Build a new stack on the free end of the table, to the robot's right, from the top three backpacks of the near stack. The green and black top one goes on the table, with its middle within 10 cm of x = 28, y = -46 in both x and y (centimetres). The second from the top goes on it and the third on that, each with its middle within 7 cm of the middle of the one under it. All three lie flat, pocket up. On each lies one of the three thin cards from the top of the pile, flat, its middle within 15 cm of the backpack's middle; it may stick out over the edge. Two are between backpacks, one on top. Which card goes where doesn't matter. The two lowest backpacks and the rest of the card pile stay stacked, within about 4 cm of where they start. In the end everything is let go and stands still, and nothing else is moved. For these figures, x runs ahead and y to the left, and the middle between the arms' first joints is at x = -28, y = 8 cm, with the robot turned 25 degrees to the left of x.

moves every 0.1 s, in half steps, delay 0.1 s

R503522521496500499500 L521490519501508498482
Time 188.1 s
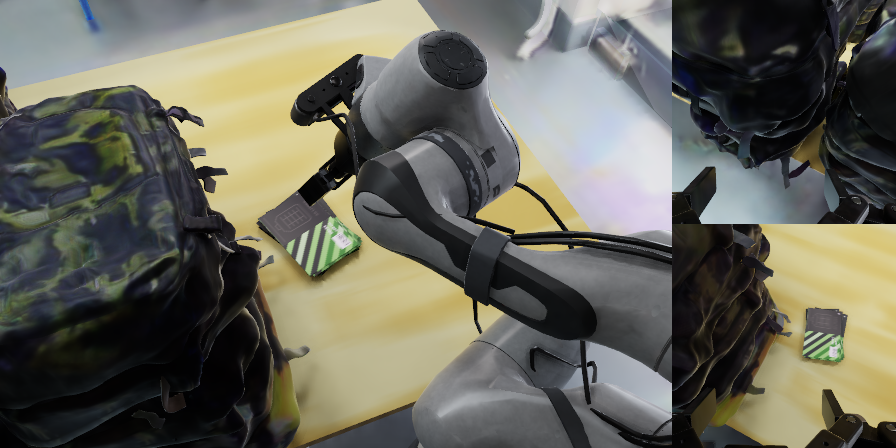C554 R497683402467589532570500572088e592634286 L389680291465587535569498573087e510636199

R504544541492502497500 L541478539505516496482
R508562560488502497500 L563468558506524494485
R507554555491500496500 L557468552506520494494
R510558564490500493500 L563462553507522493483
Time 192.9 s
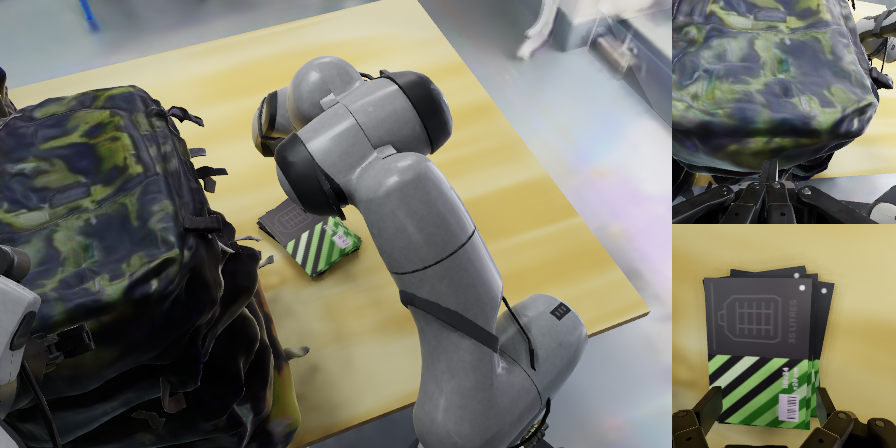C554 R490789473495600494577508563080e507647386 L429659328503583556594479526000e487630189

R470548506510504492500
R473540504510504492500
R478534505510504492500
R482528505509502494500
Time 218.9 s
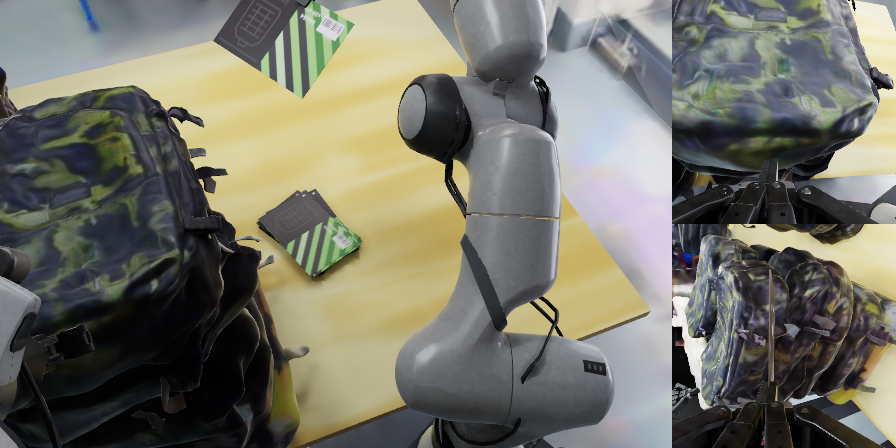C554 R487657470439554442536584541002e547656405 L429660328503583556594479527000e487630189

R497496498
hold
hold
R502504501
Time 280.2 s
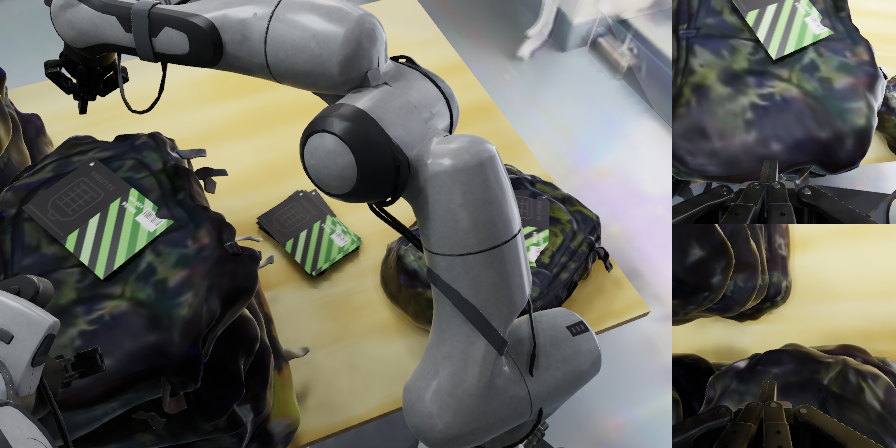C554 R395697453463593495588536530000e513636381 L426683331506586550595479523000e487624196

R492544504493496500500 L504582512
R489538505492496502500 L504568512
R489544505492494502500 L505576515502498501500
R487546506492494502500 L503580517
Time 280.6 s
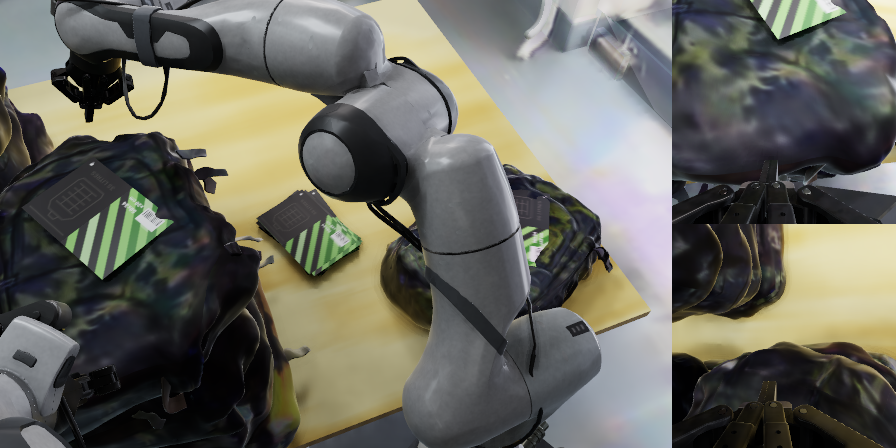C554 R396702453465593493589536529000e513637382 L427694331506586551595479524000e486623197

R487536506492492502500 L502566516
R488534492489490502500 L499566528
R490530482486488503500 L495556537502498501500
R490524479486488503500 L493548541e467458557
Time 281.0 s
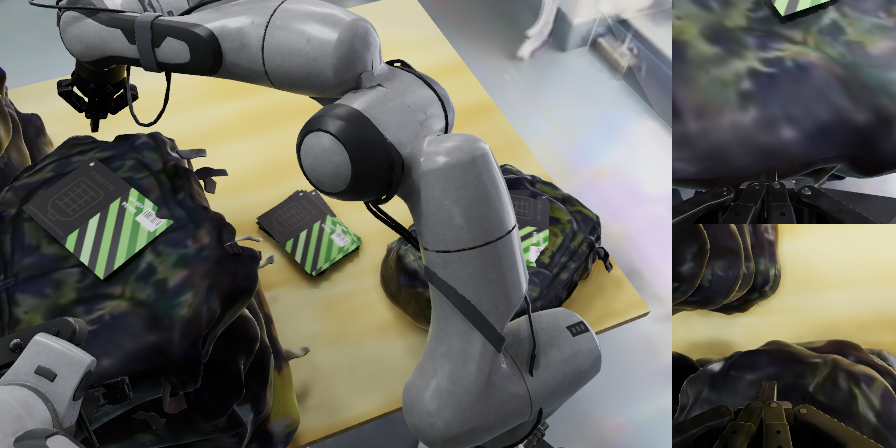C554 R397707452467594490589534529000e513639383 L427704333506585552595479524000e482620200

R491516470483490503500 L490532544e471460562
R490508465482490505500 L488518544
R489502462484490506500 L486504546
R488500463486490507500 L489494546
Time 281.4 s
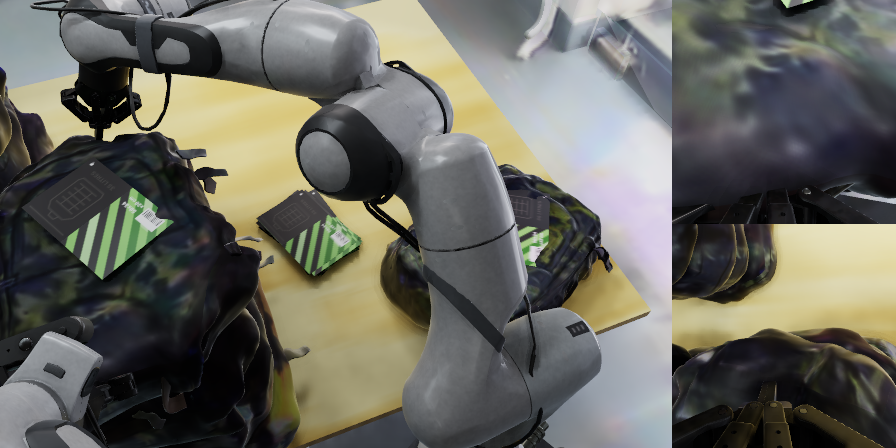C554 R398709448469594485590534529000e512639384 L426709337506585552594478525000e479617205

R490500467487490506500 L490492544
R493500464487490506500 L491492542
R494500458485490505500 L491494539
R496500452483488503500 L493494541
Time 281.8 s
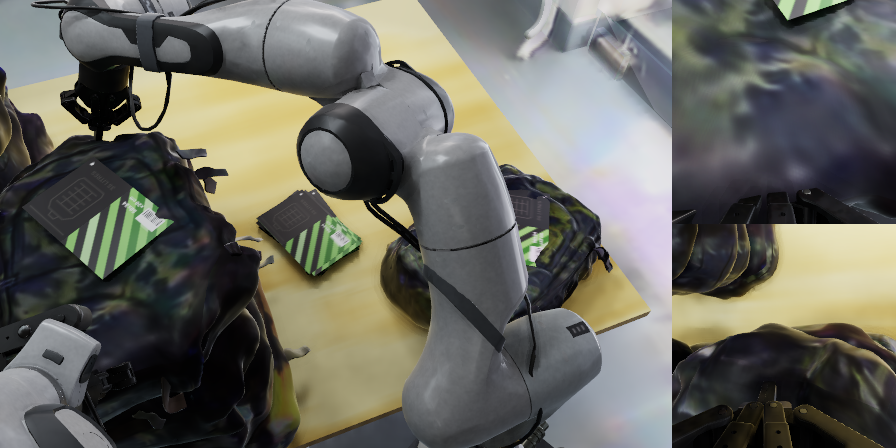C554 R398709448469594484589535529000e513639384 L426708339506586551594478525000e477615208

R495500449483488503500 L490494544
R495500449483488503500 L491494542
R494500448483488503500 L491494542
R494500448483488503500 L491494542
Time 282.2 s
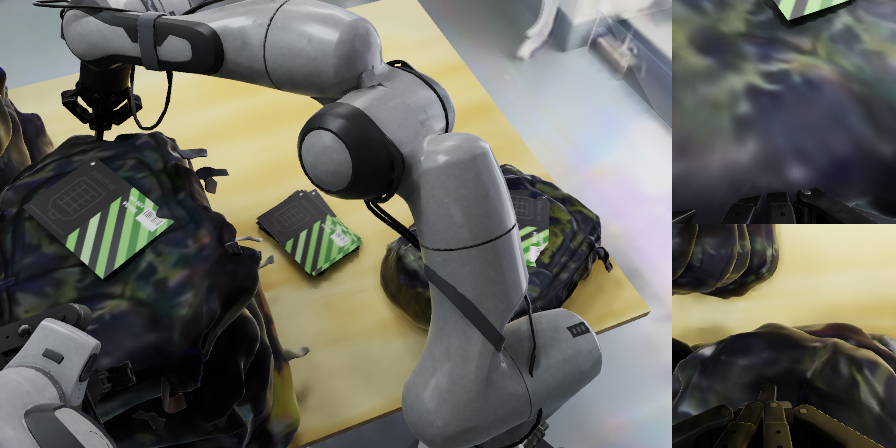C554 R398709448468593483589535529000e513639384 L426708340506586551594478525000e477615208

R494500448483488503500 L491494542
R494500448483488503500 L491494542
R492500447484488502500 L491494542
R492500447484488502500 L491494542
R492500447484488502500 L491494542
R492498447484488502500 L491492542
R493496445484488502500 L493490541
R494490441484488502500 L493484541
R495484439484488502500 L493478541
R505462438482488502500 L500452543499498502500
R515442441482488502500 L511426545
R523422439480488501500 L518400550498498503500
R523406439479488503500 L514376555499496504500
R511420436481488504500 L503388550503494507500
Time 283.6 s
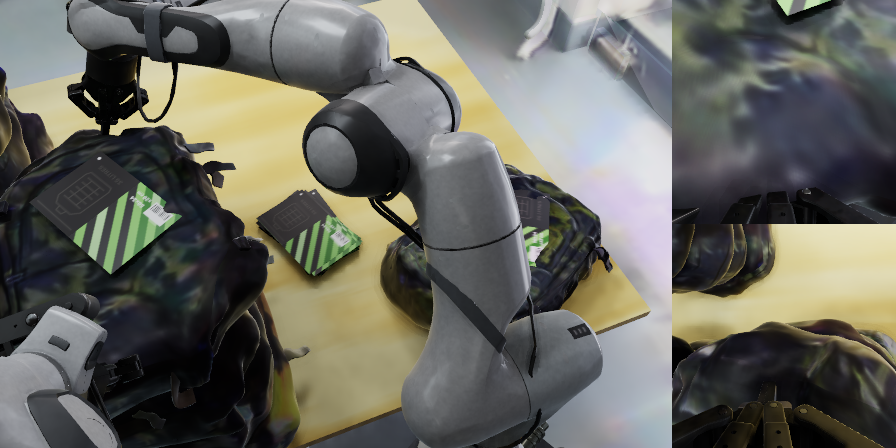C554 R403704450470594482590534528000e515637383 L431704341510588547594477524000e479615208

R498440430481488504500 L490408548506494509500
R487462422481486504500 L480432545506494509500
R482476419481486504500 L477448542506494509500
R482480419481486504500 L476452544506494509500
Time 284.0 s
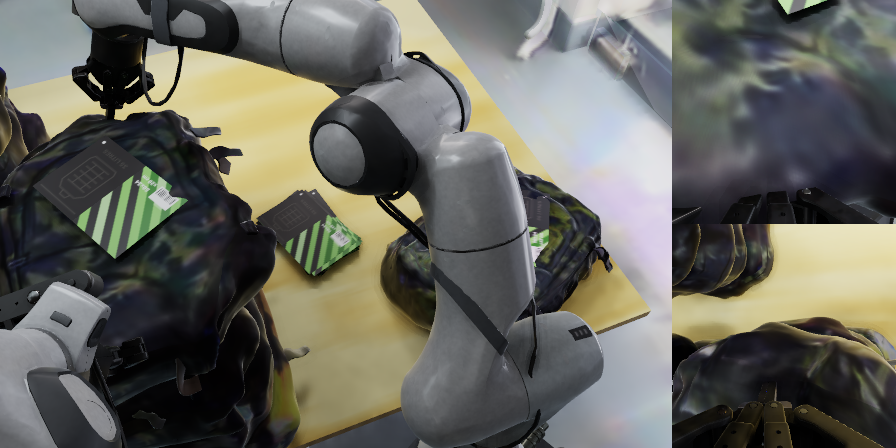C554 R405699450469594483590535527000e517635383 L432698341510588546594477524000e480616207

R483480420481486504500 L476450544507494507500
R482480421481486504500 L478450545507494507500
R482480421481486504500 L478450545509494508500
R482480421481486504500 L478450545509494508500
R482480421481486504500 L478450545509494508500
R482480421481486504500 L478450545509494508500
R482480421481486504500 L478450545509494508500
R510480434481490504500 L490450556509498508500
R537480448481496504500 L502450566509502508500
R556480455481498504500 L510450576509506508500
R572478463482500505500 L519450584507508507500
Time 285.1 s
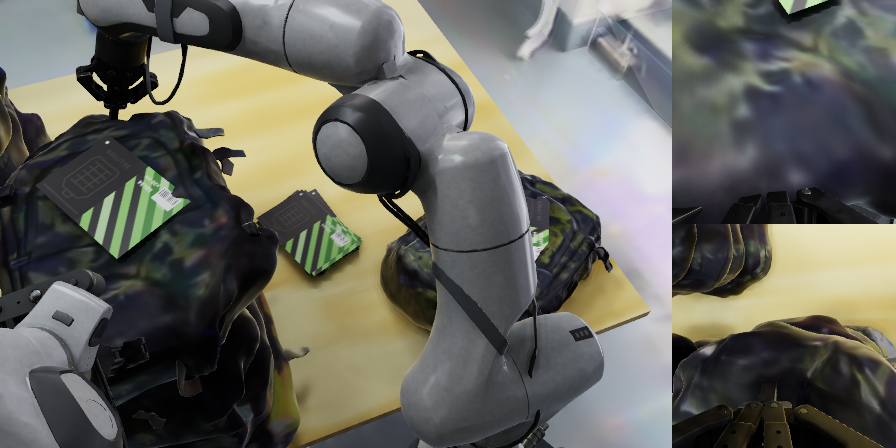C554 R409700452469593481590535525000e519633382 L433698342510588546595478522000e480615208

R576476464485502505500 L523452592508510505500
R569478461487502506500 L525456593508512505500
R565480459488504507500 L527456594509512504500
R564482458488504507500 L529456598509514504500
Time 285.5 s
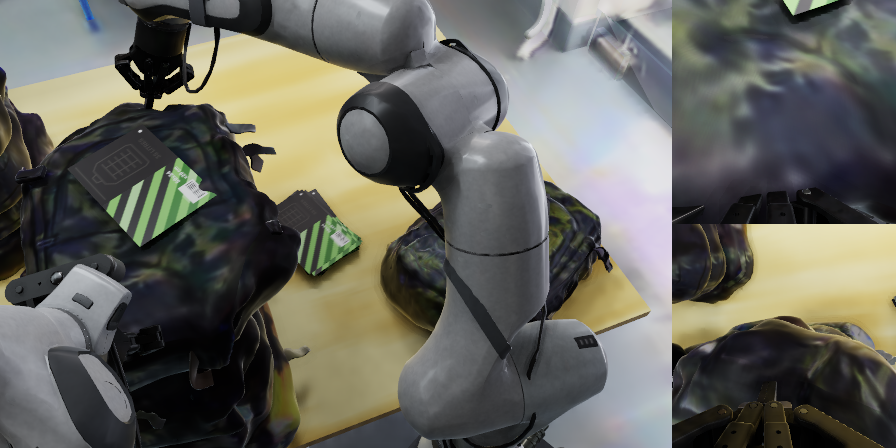C554 R423699458467593482592536518000e526629381 L438698346512589544596478517000e478614210

R559482457489502505500 L528456600511512505500
R561482459488502504500 L530454604512514503500
R558482459488504507500 L533454606512514503500
R552482458488502507500 L535452607513514502500
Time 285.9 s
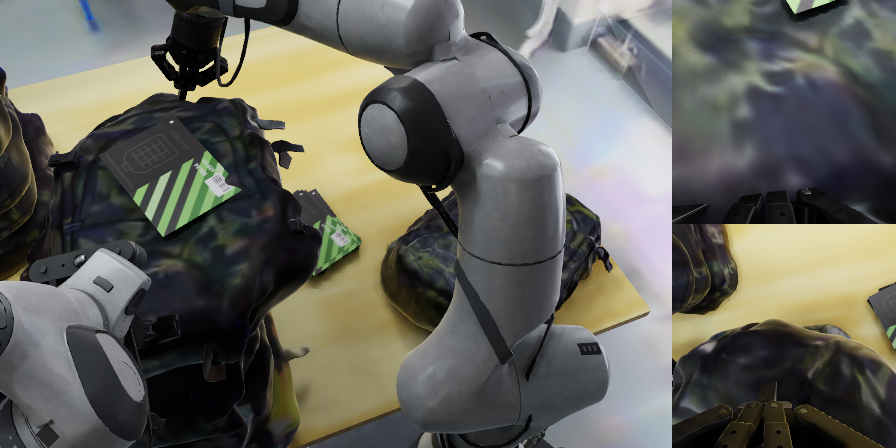C554 R437699463467593485593535512000e532624377 L443698351515589542597479510000e475612214

R552482458488502507500 L537452611513512502500
R554482459488502507500 L541452613513514502500
R546482456488502507500 L539452612513512502500
R546482456487502508500 L542452614514514500500
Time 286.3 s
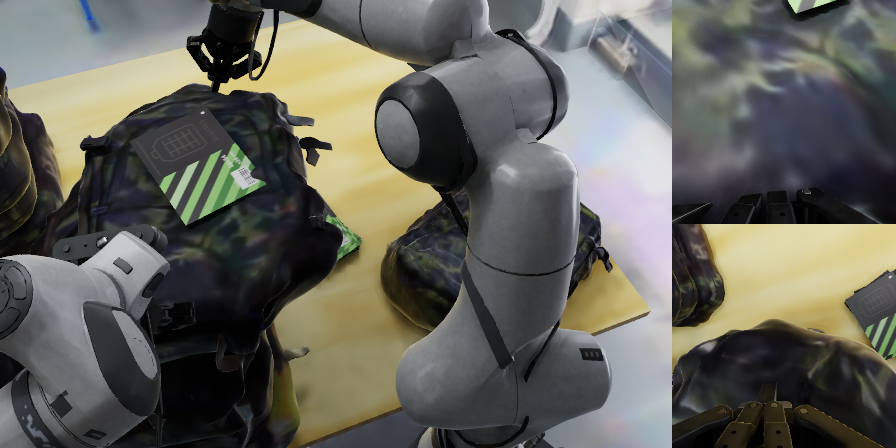C554 R452699469466593488594535504000e537621374 L448698356517590540598480503000e472610220

R546482456487502508500 L545452618514514500500
R540482454489502510500 L545452618516514498500
R540482454489502510500 L548452620516514498500
R540482454489502510500 L551454619516514498500
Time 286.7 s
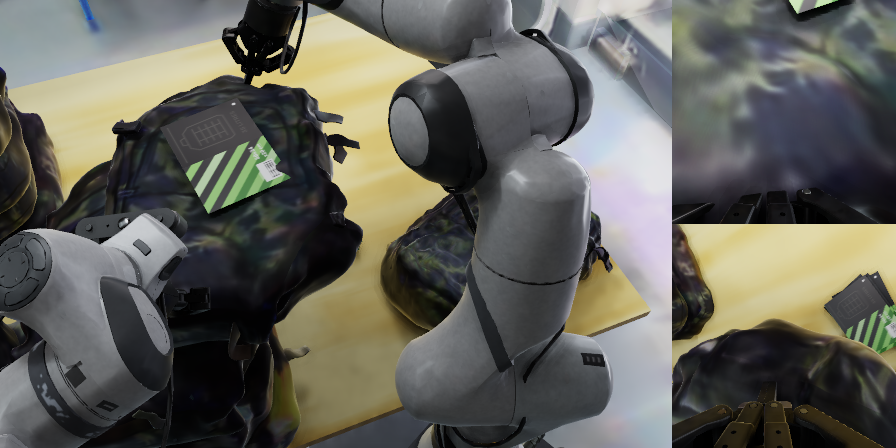C554 R464699473465593490594535498000e540619372 L452698361520590539598480496000e470609224

R534482453489502510500 L551454619516514498500
R534482455489502510500 L554452622516514498500
R533482457489502510500 L557452624516514498500
R527482458489500510500 L558452622514514497500
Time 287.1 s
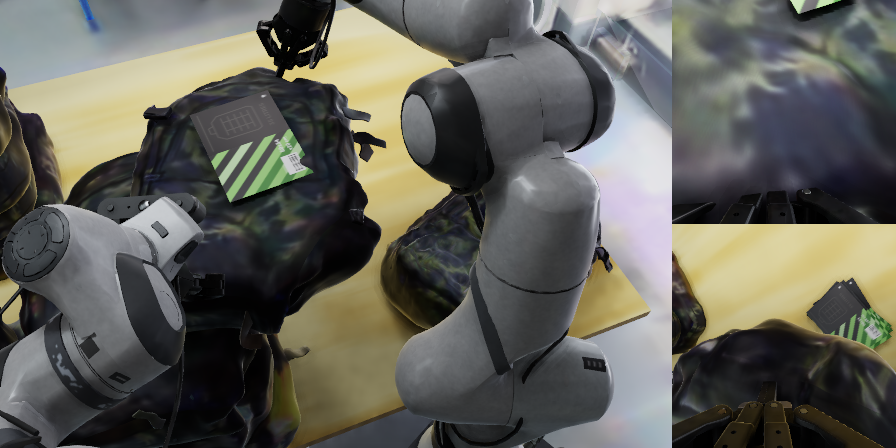C554 R478699477464593493593535490000e544617370 L456698367522590537597480489000e468608230

R527484458489500510500 L562454624514514497500
R528484461489500510500 L565454624515514495500
R522484459488500511500 L566456622515514495500
R523486458488500511500 L570458620515516495500
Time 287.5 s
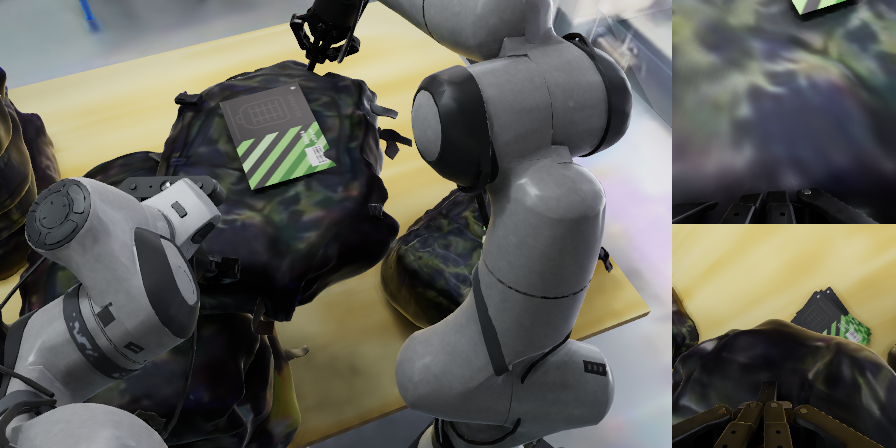C554 R492699481464593496592535484000e546616369 L461698373524590536597481483000e467607236

R525488459488500511500 L572460619513516494500
R520490455488500511500 L573462618513516494500
R521492454490500512500 L576466617513516494500
R522496455490500512500 L578470618513516494500
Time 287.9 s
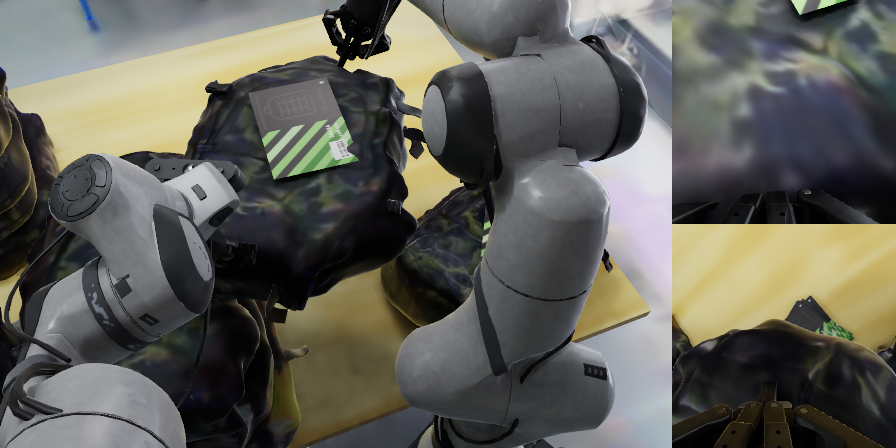C554 R505700484464593499591535477000e549616368 L467699379527590534595481476000e465607243

R516496453490500512500 L577472615513514494500
R515502452490500512500 L582476612514514493500
R515506452490498512500 L588480610514514493500
R510506452491498513500 L589480609514512493500
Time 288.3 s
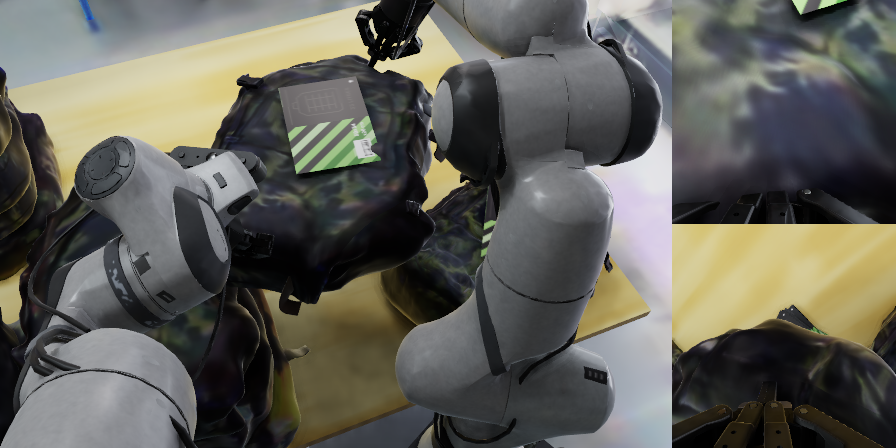C554 R519703486464593501589535470000e552616368 L473701384529590531593481469000e465607250

R512510453491498513500 L593484606514510493500
R514514454491498513500 L597488607514510493500
R506514454491496513500 L596490606516510494500
R506518454493496514500 L597494604516510494500
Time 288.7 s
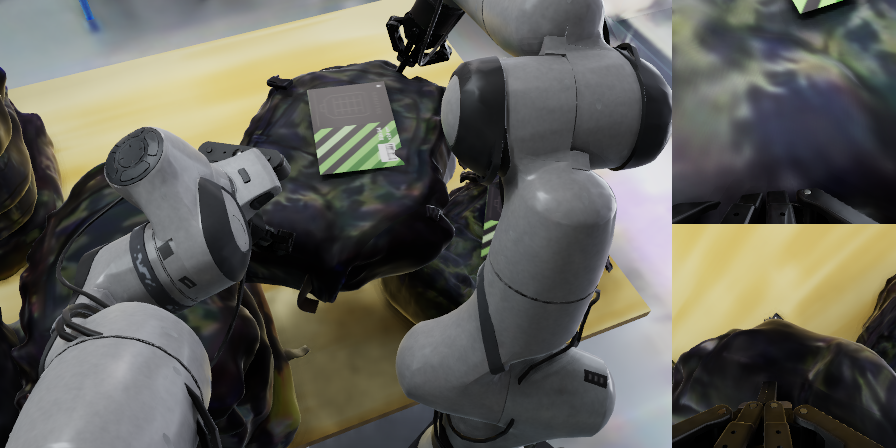C554 R533707487464593503587534465000e554616368 L480705388532591528591479463000e464608256

R505524453492496516500 L598498603517508492500
R500526452492496516500 L596498601517508492500
R502530453490496515500 L599498601517508492500
R501534455490494515500 L602500600517508492500
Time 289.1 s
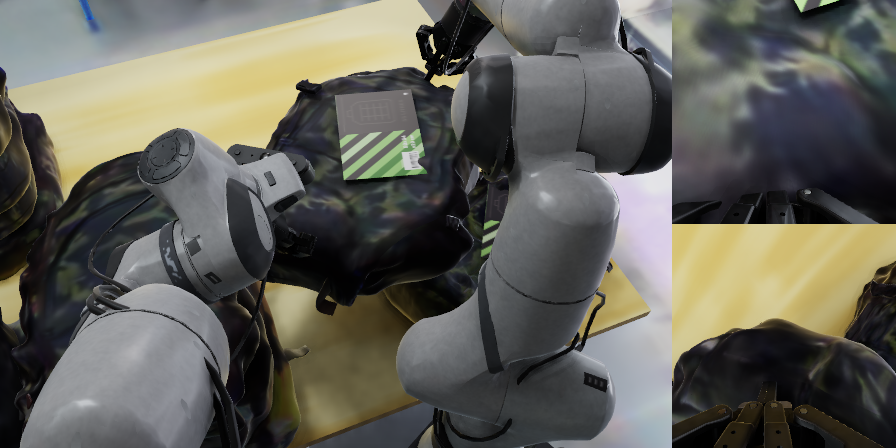C554 R546712486464593505585535460000e557616367 L487711390533591525589479458000e464610262

R497534457492494516500 L600496599517508492500
R498538460492494516500 L603498599517508492500
R499540461492494516500 L604498600517508492500
R495540463492494516500 L604498600519506493500
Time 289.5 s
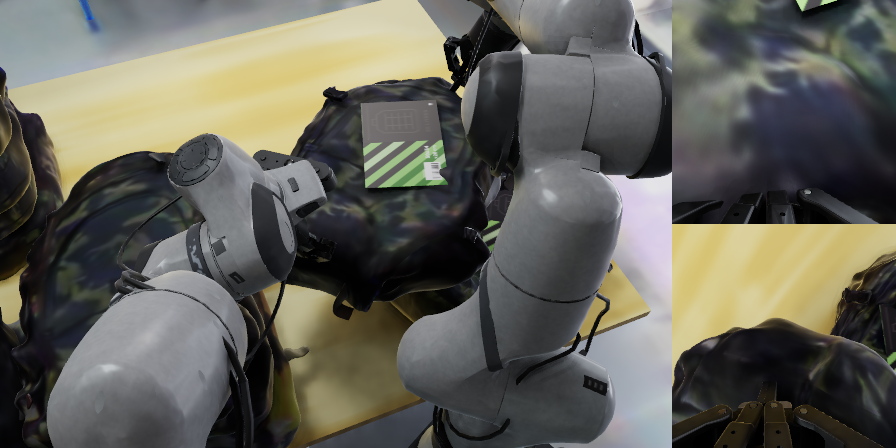C554 R560718485465593507583535456000e560617368 L496719393535591523586479454000e464612269

R497540465492496516500 L607500599519506493500
R497542465492496516500 L609500600519508493500
R494540465492494516500 L607498599517508492500
R496542466492494516500 L609498600517508492500
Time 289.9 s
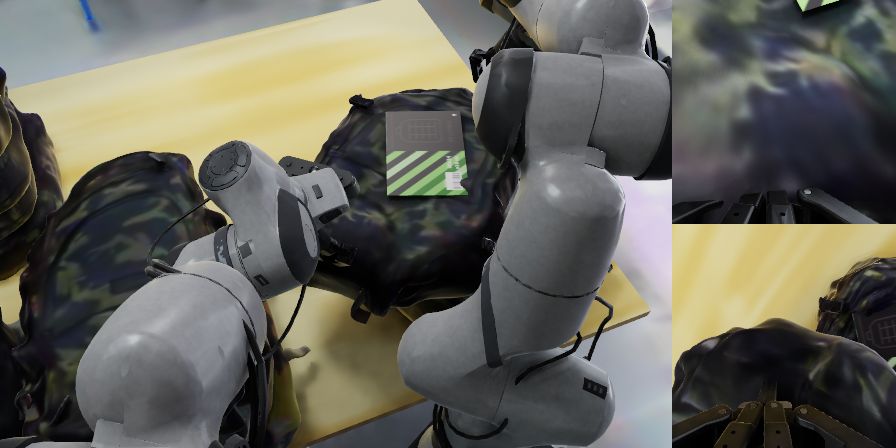C554 R570724484465593509581534452000e563618370 L503724395536591521584478450000e465614274

R496544469493494517500 L610500601517508492500
R494542470493494517500 L609498600518508490500
R495544471493496517500 L613500601518508490500
R496546473492496519500 L616500600518508490500
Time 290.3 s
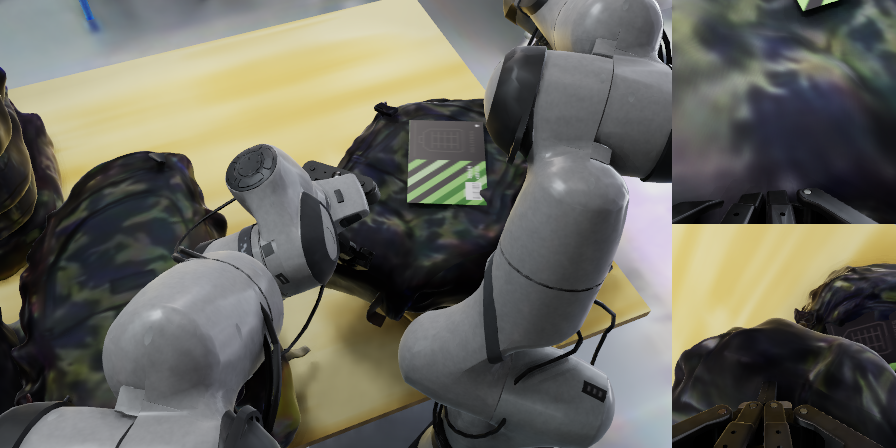C554 R583730482466593511578534448000e566620372 L510731397537591519581478446000e466617281

R492544476492496519500 L616498600518508490500
R495544478492494519500 L619498600518508490500
R470530483492492519500 L605484595518504490500
R473532487492492519500 L608486595518504490500
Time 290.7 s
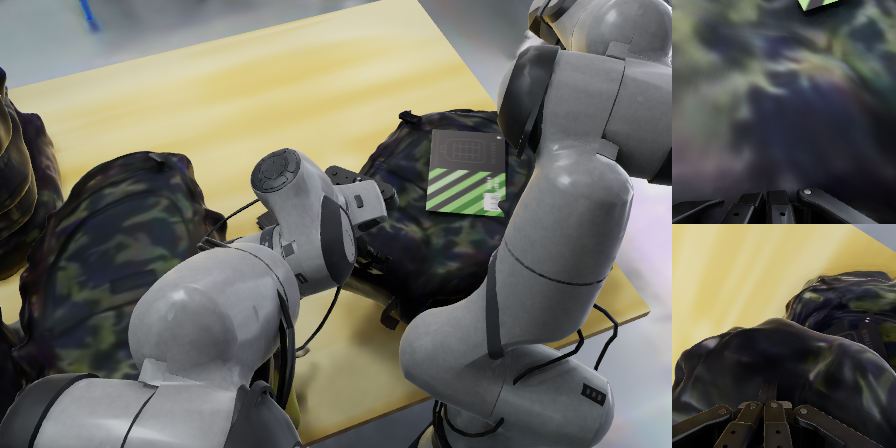C554 R595737480467594512575534444000e570623374 L518738400538591516578478441000e468622288

R473532490494492520500 L608486595519504489500
R484538487494494520500 L613490598519506489500
R495544485494498520500 L618496601519508489500
R477534487495494518500 L605486595518506488500
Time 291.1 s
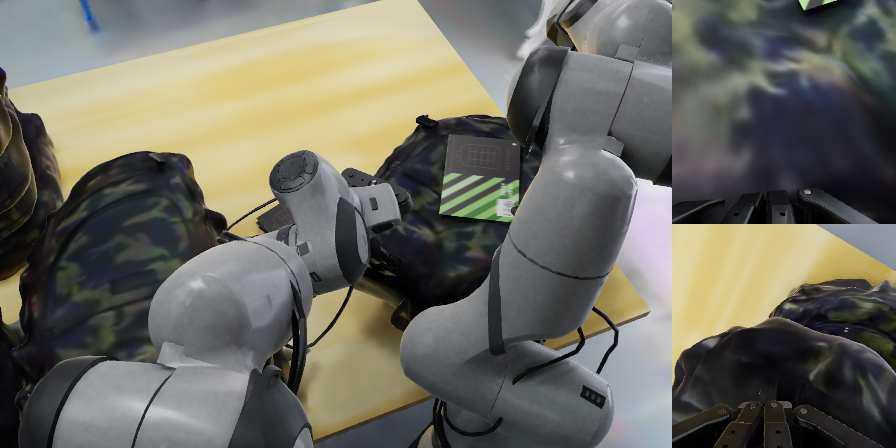C554 R604741479467593514573534441000e573625376 L523742402538591515576479438000e469625292

R473532487495494518500 L603484594518506488500
R473538494495492518500 L612490592518504488500
R479546498495492518500 L624498591518504488500
R467540500495490518500 L616490586518502488500
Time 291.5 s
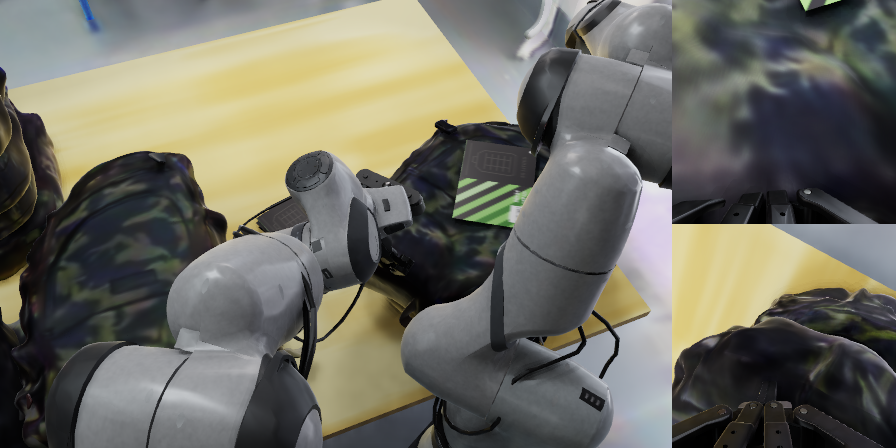C554 R614747478468594515570534438000e577629379 L529748405539591513572479435000e471631298

R468544501496488521500 L621492585518500488500
R466554509496486521500 L622502587518498488500
R465560513496486521500 L625506590518496488500
R450550510496486521500 L610496587515494488500
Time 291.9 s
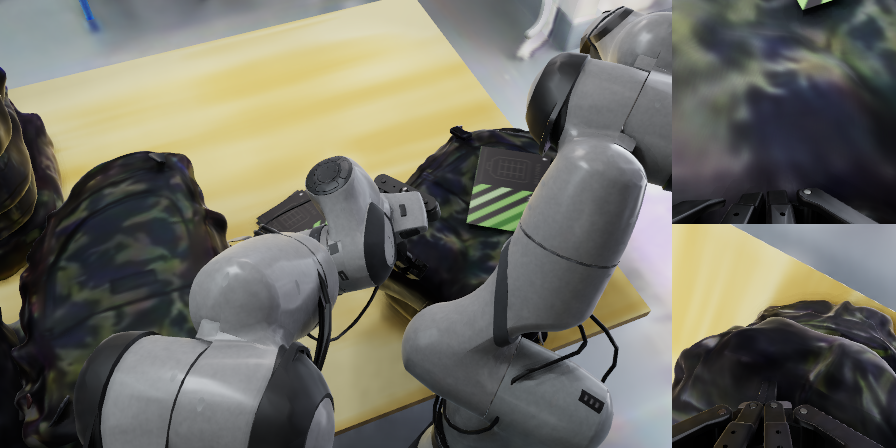C554 R621752479469594515570534437000e581633381 L535753407540591512571479432000e473636302

R447550511496486521500 L609496586515492488500
R443546510496486521500 L602490586517492489500
R433546507496486521500 L592490582518492488500
R427546502496486521500 L585488578518492488500
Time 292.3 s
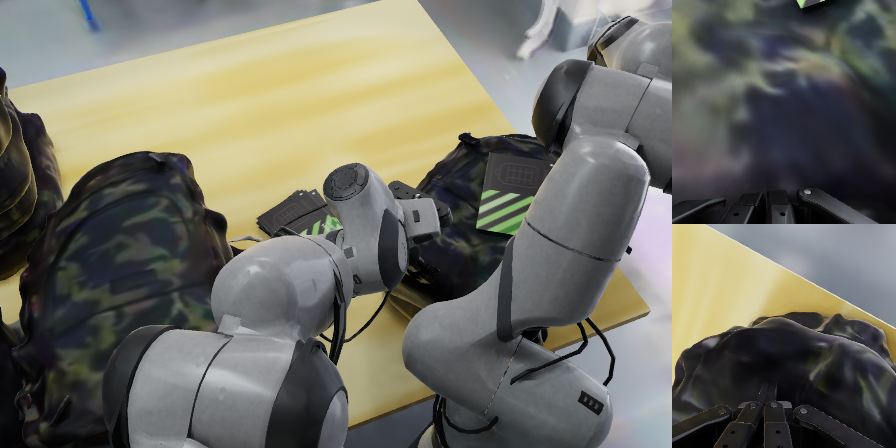C554 R625758481469594516570534437000e584638384 L540760408539591512570478432000e476641305

R420538498496486521500 L578482575518490488500
R417534496496484521500 L573478572518492488500
R415530494496484521500 L570472572518492488500
R415530494496486521500 L570472572518492488500
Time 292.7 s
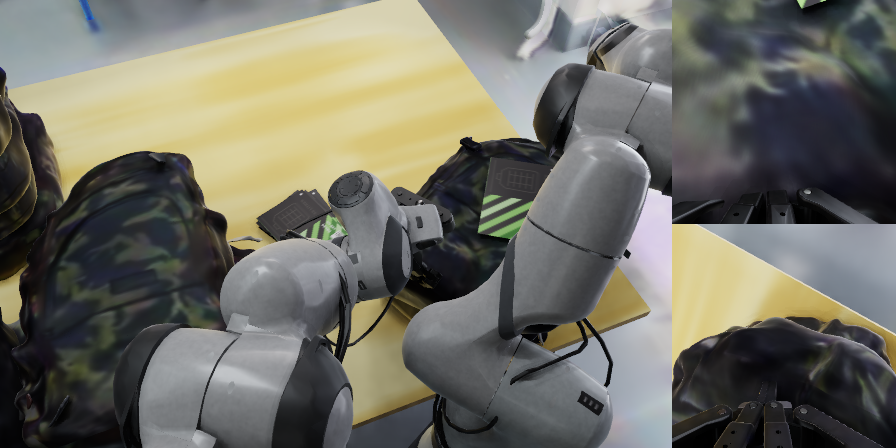C554 R626762481469594516570534437000e585641386 L541763408539591511570478432000e477643307

R413526493496486521500 L567472573518492488500
R413530493495486523500 L565476572518492488500
R412532492495486523500 L564480571518492488500
R412532492495486523500 L562484569518492488500
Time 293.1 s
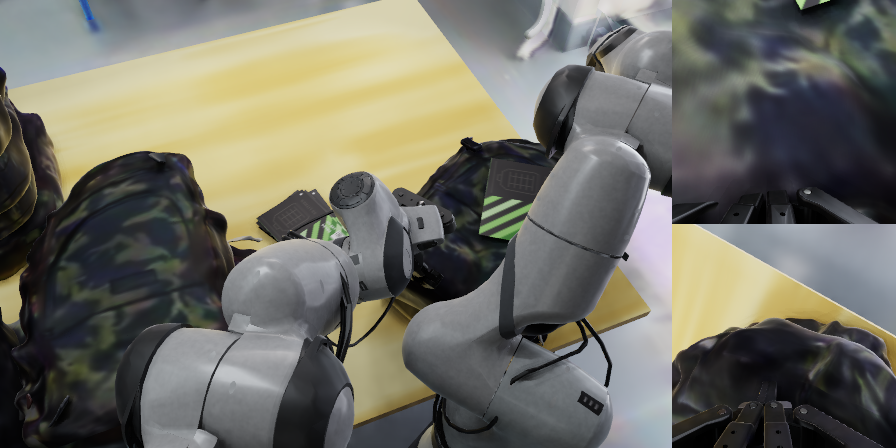C554 R626764482469594516570534437000e586642387 L541764408539591512570478432000e477644307

R412528492496486521500 L560484568518492488500
R410522491496486521500 L559484567518492488500
R408518490496486521500 L556482568518492488500
R408516490493486522500 L554482567518492488500
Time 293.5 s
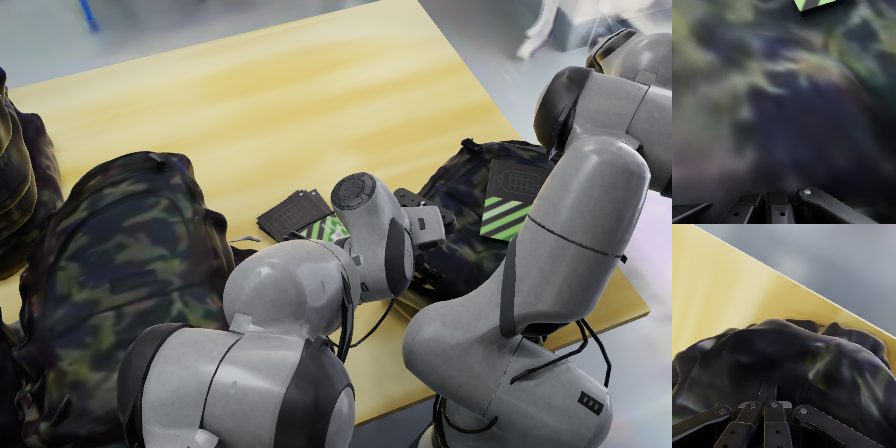C554 R627765482469594516570534437000e586643387 L542764408539591512570478432000e477644307

R408516490493486522500 L554482567518492488500
R408516490493486522500 L554482567518492488500
R408516490493486522500 L554482567518492488500
R408516490493486522500 L554482567518492488500
R408516490493486522500 L554482567518492488500
R408516490493486522500 L554482567518492488500
R408516490493486522500 L555482565518492488500
R408516490493486522500 L554482567518492488500
R426514507493486522500 L531480547518492488500
R445514521493486522500 L508476527518492488500
R456512531494486520500 L497476515515492488500
R479508543495488518500 L481452500514492490500
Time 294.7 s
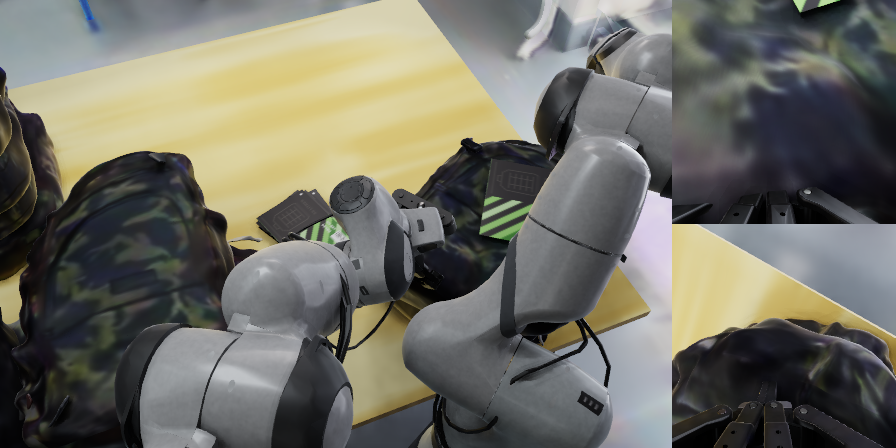C554 R626765483466593514570535438000e587645388 L541764409541590515571479432000e476643307

R502506559496490517500 L468430484510494492500
R511506560498492513500 L467428478507496493500
R521482562500494507500 L465406465
R523462556499494504500 L468392462
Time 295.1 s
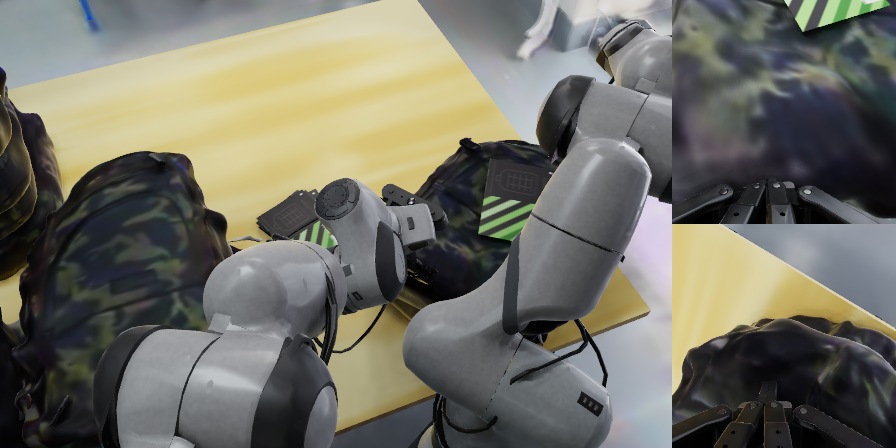C554 R627763486461591512570538439000e589649390 L538756410543588520572480433000e473637303

R517438547 L448384449497488498500
R511420541 L426382437493478500500
R474442536503490499500 L415396432491472499500
R440466530503486499500 L412412430490468501500
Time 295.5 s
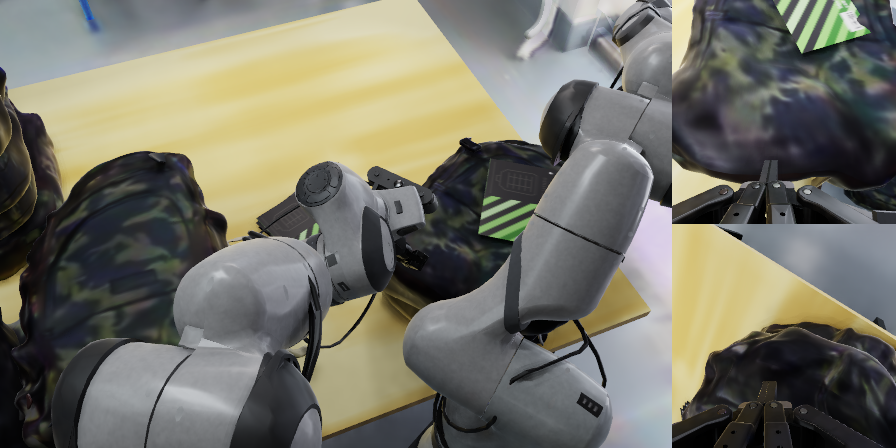C554 R630752491460591512570539440000e589650390 L530740407542587524576480438000e470627294

R407486525503482499500 L415424432490468501500
R414500518502484501500 L439450443490476501500
R408504516503482499500 L443452445490478501500
R408502516507482497500 L440450449491478499500
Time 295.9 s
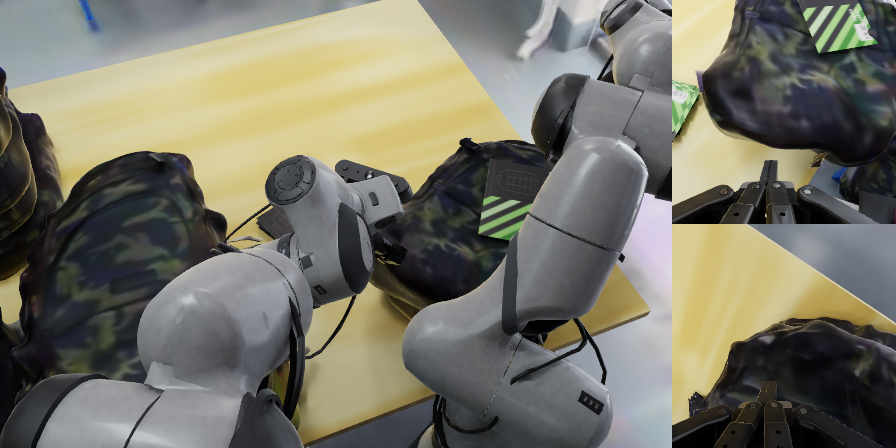C554 R619749493459590510573540444000e586647390 L520730401538588526583480448000e468619283

R401500516508480496500 L433442449491474499500
R420500512508482496500 L448454456494480498500
R416498512508480496500 L444452451493478500500
R412498514509478497500 L441452447493478500500
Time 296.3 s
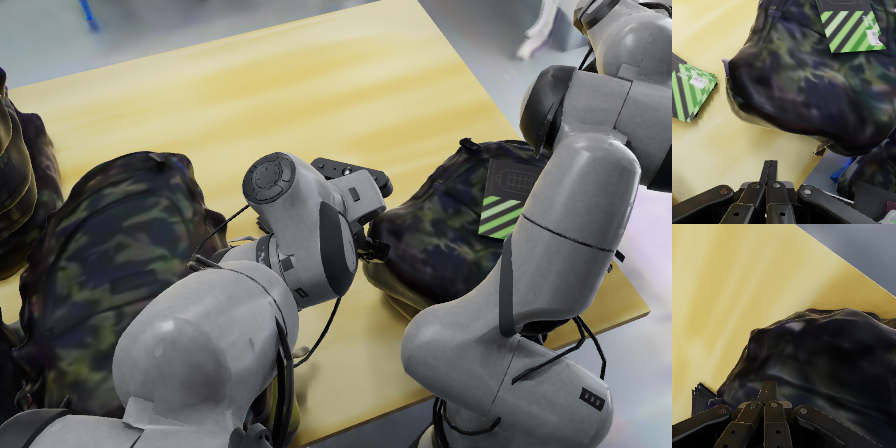C554 R608748494459591509576540448000e582643390 L512723397536589528587479456000e467614274

R402498515511476495500 L432448443493474500500
R422500513509480497500 L445458452494480498500
R416498514509480497500 L441460447494480498500
R414498515509480497500 L439462443494478498500
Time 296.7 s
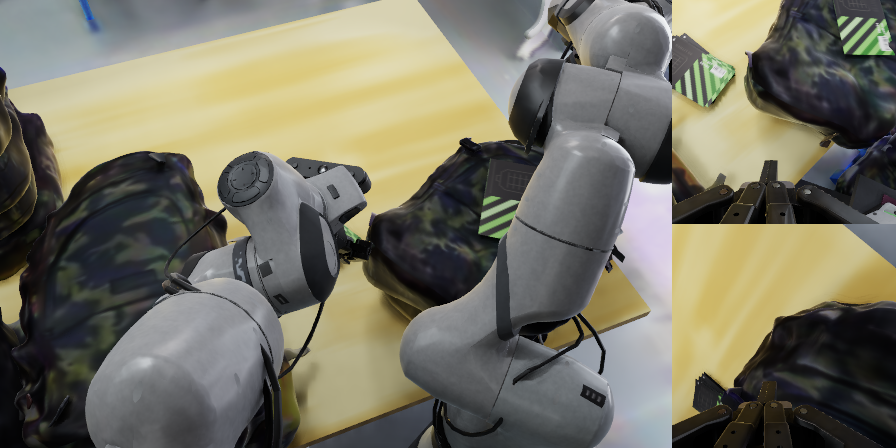C554 R596747495458591508579541454000e577639389 L504717392533589530591479464000e467611266

R404496516511478495500 L431460438493474500500
R422498516511482495500 L446468448494480498500
R418498516511480495500 L442470443494480498500
R414498515511478495500 L437472439494478498500
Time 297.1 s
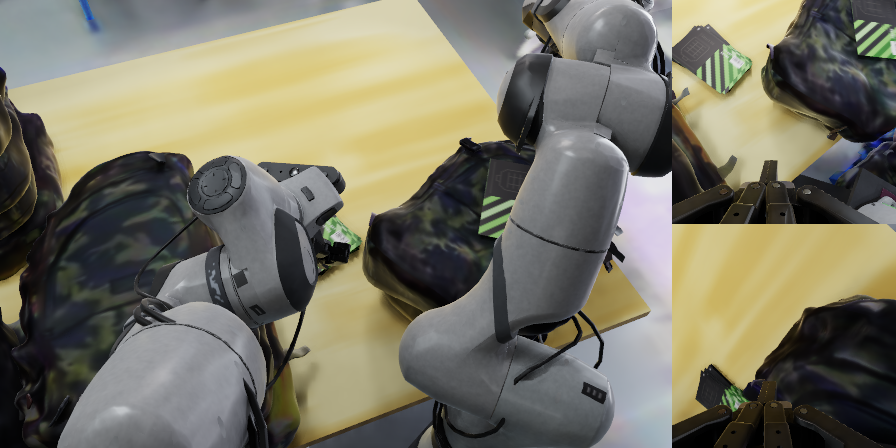C554 R585746497459591508582541460000e573636389 L495712387530590532594478473000e466608257

R404496516511476495500 L429472434493476500500
R422498516509480497500 L445478445496480499500
R418500516509480497500 L443478441496480499500
R415504513509480497500 L442482435496478499500
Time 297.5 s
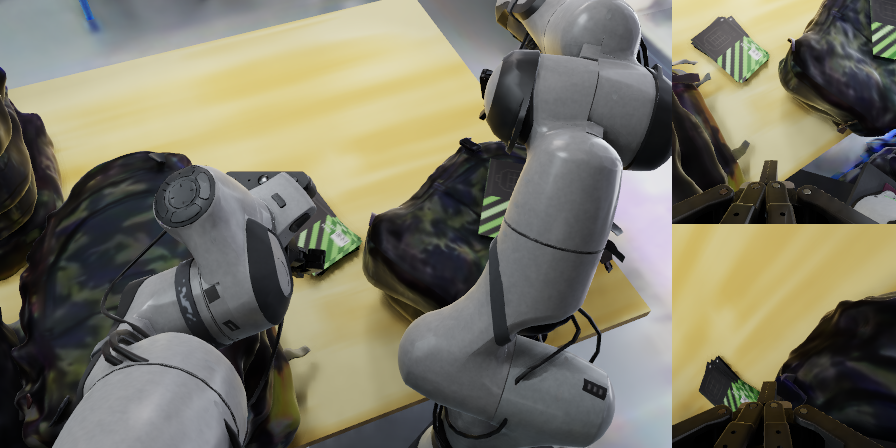C554 R574745498459591507585541467000e569634388 L486709381527591533596478482000e467607248

R405506514512476496500 L432482429493476500500
R423506512509480497500 L445486442496482499500
R419510511511480495500 L442486438496482499500
R415512509511478495500 L439488436494480501500
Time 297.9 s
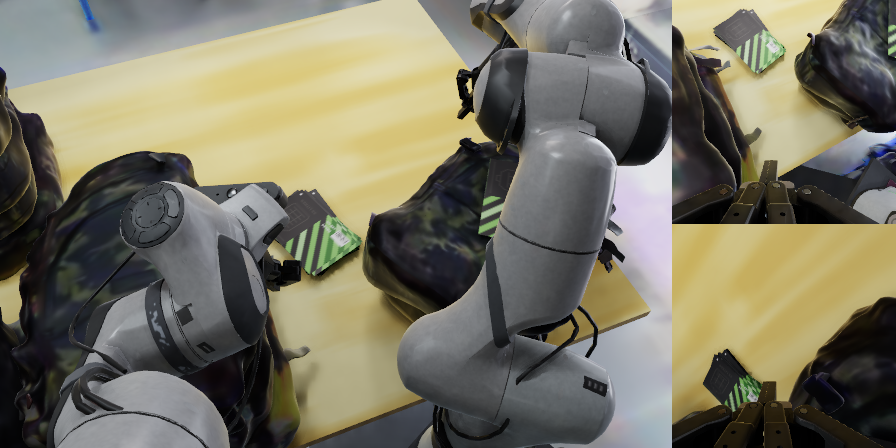C554 R561745498459591506587541474000e566633388 L476707373524591534597477491000e467607239

R404516508512476496500 L430490428494478501500
R422514509511480498500 L445492442496482502500
R420518505511476495514 L441492440496484502500
R418522501510470492511 L437492435496482502500
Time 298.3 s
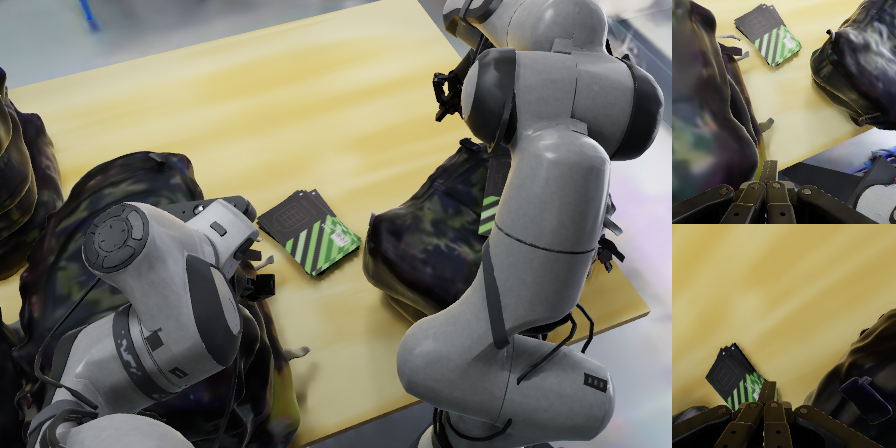C554 R551747498459591505589541481002e562632388 L469706367522591534597477498000e468607232

R408528502509466489509 L427492428493480503500
R423522504508472491500 L442494443495484504500
R421528503508470491511 L440492439495484504500
R420536502508468491512 L436492437495484504500
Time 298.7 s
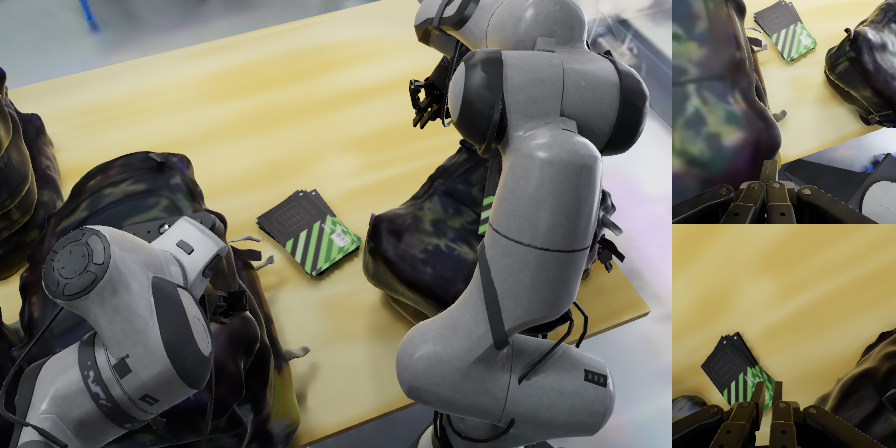C554 R541750496463593501593537492014e559632389 L460705359521592535597476505000e470608225

R413544501509464489509 L425494429495482504500
R429538506509472494500 L440494442495484504500
R426546504509472494512 L439494440495484504500
R424554503509470494512 L436494437494482506500
